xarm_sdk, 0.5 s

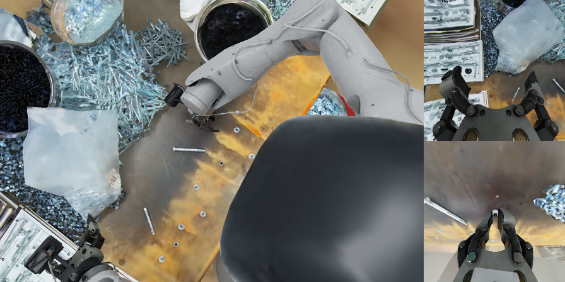R 375 -220 27, 0 0 -100, -6 -100 0, 10. L 462 255 256, 81 -9 -58, -12 -99 -1, 121. Camera 202 30 1071, 11 -18 -98, -86 -51 0
right.set_servo_cartesian([374.8, -219.9, 26.9, 179.9, -0.2, -3.7])
right.set_gripper_position(73)
left.set_servo_cartesian([462.2, 254.7, 256.0, -179.1, -54.7, -7.8])
left.set_gripper_position(850)

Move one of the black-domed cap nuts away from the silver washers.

right.set_servo_cartesian([375.7, -219.3, 18.7, 179.8, -0.2, -3.7])
right.set_gripper_position(212)
